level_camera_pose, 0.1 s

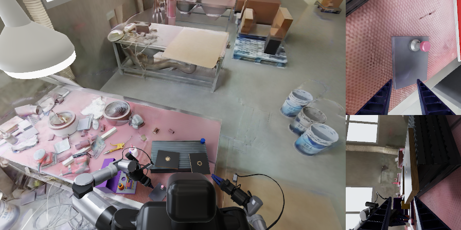R 302 1109 417, -67 5 74, 10 99 2, 37. L -129 1162 361, 51 85 -13, 69 -50 -53, 41. Camera 1234, 1 75 66, 100 -2 0
R575777354433505574510599502037 L468790340551585487569450447041

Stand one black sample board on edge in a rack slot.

R575780354435503576506600501036 L468790340551585487568450447042
